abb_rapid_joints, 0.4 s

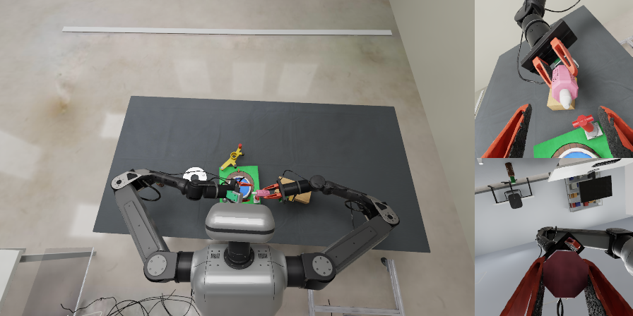R joints 19 117 -53 70 -35 97, 289 -109 268, -20 97 -13, -96 -17 22, 30. L joints -32 142 -34 47 32 -10, 285 -31 297, 7 -91 -40, -87 14 -47, 59. Camera 78 5 1225, 37 1 -93, 3 -100 0
T_ROB_R: MoveAbsJ [18.9,117.3,-53.3,69.7,-35.3,97.2], vmax, fine, tool0;
T_ROB_R: g_MoveTo 30.0;
T_ROB_L: MoveAbsJ [-32.3,141.6,-34.3,46.5,32.0,-9.9], vmax, fine, tool0;
T_ROB_L: g_MoveTo 59.0;

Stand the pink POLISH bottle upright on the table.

T_ROB_R: g_MoveTo 19.4;
T_ROB_L: MoveAbsJ [-30.8,145.0,-35.4,49.8,34.5,-12.7], vmax, fine, tool0;
T_ROB_L: g_MoveTo 48.5;
